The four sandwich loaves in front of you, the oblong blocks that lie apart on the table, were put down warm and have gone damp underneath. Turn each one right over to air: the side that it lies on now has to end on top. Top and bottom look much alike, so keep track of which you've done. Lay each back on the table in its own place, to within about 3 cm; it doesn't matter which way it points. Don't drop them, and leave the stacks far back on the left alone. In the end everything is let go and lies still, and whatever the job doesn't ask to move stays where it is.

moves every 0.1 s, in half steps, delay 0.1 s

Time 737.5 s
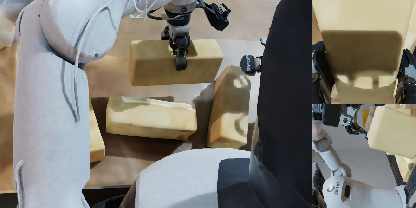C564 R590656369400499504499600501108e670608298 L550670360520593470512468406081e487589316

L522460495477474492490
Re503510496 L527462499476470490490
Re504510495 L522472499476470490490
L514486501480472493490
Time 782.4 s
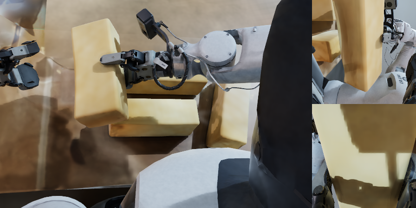C564 R501658346408539494538592507085e621587323 L470653345589511545514401495107e418612239

R473494485510490465490 L470488499502488508500
R472494483511488466490 L474490498501490506500
R473496485513488465490 L477490499503490505500
R473496485513490465490 L481492499503492505500
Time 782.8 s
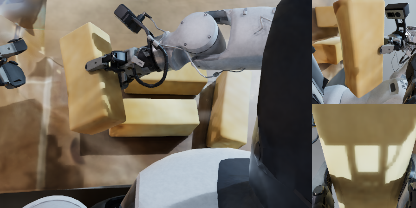C564 R495658342422562491560578516085e609577319 L463652345584515553520402496107e420615232

R472496486513490465490 L484494500502494503500
R472496486514490467490 L487494501502494503500
R473496488516490466490 L487496501500494504500
R475506489516490466490 L488494500500496504500
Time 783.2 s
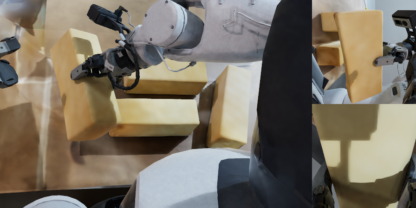C564 R490658338441581491576558527085e594572312 L459651345581517557523403496107e421617228

R476516490516490466490 L490496499502496503500
R482540492517492465490 L493496499
R485558497517494465490e428542490 L493498499501496502500
R494572501516498466490e440558503 L493498499
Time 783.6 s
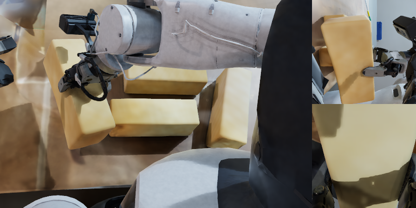C564 R486663336464593498586534539085e579573306 L457650345579518559525403496107e421618227

R491574496511500474490 L495498498
R495560496509500479490
R493556492503500489490 L497500499499498503500
R495556491501500493490 L496500500
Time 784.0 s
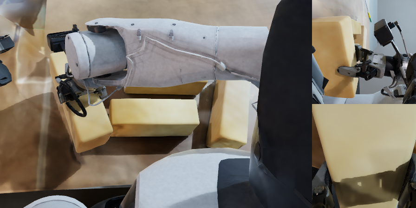C564 R485676336482598508590513542085e571587311 L456650345578518560526403496107e422618226

R501554493498502492490
R499534494
R500528496
R503526501 L497500499
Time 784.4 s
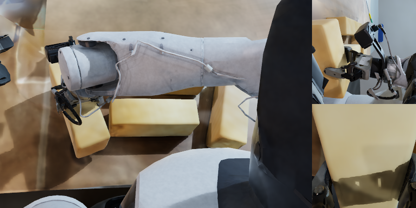C564 R484684335485599507590510542085e570599315 L456650345577519560526404496107e422618225

R505526504
R505522504
R505520504
R502514503
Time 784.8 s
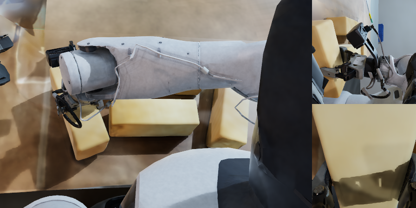C564 R484688335485599507590511542085e570602315 L456650345577519560526404496107e422618225

R502512503
R503512501 L497500499500498500500
R504512503
R505514504
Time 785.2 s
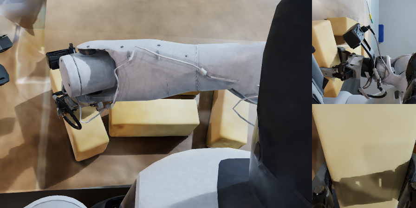C564 R484690335485599507590511542085e569604316 L455650345577519561527404497107e422618225

R503510505
R503506505
R504502503
R504502503
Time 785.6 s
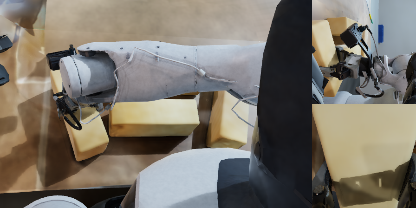C564 R484692335485599507590510542085e569606316 L455650345577519561526404497107e422618225

R504502503
R504502503
R502502503
hold
hold
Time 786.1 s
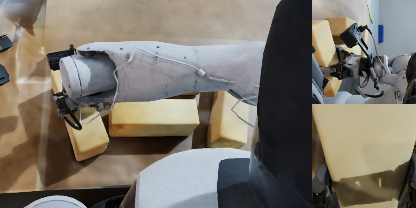C564 R484692335486599507590510542085e569606316 L455650345577519561526404497107e422618225

hold
hold
R502506499
R502510499
R500508500502500499514
